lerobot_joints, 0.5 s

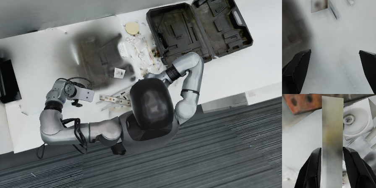R joints -102 -44 102 -45 16 48 50, 150 -59 55, -9 1 -100, 59 81 -4, 27. L joints 97 112 81 -6 -19 -21 -62, 168 232 76, -14 -30 -94, -91 41 1, 66. Camera 0 133 1023, 14 -17 -97, -20 -97 14
{"right_j1.pos": -101.5, "right_j2.pos": -44.2, "right_j3.pos": 102.5, "right_j4.pos": -44.7, "right_j5.pos": 16.2, "right_j6.pos": 48.3, "right_j7.pos": 50.2, "right_grip.pos": 33, "left_j1.pos": 96.7, "left_j2.pos": 111.6, "left_j3.pos": 81.2, "left_j4.pos": -5.8, "left_j5.pos": -19.0, "left_j6.pos": -21.1, "left_j7.pos": -61.9, "left_grip.pos": 81}

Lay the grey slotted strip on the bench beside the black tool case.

{"right_j1.pos": -102.0, "right_j2.pos": -66.7, "right_j3.pos": 113.9, "right_j4.pos": -39.1, "right_j5.pos": 4.3, "right_j6.pos": 22.0, "right_j7.pos": 49.3, "right_grip.pos": 0, "left_j1.pos": 96.7, "left_j2.pos": 111.6, "left_j3.pos": 81.2, "left_j4.pos": -5.8, "left_j5.pos": -19.0, "left_j6.pos": -21.1, "left_j7.pos": -61.9, "left_grip.pos": 81}
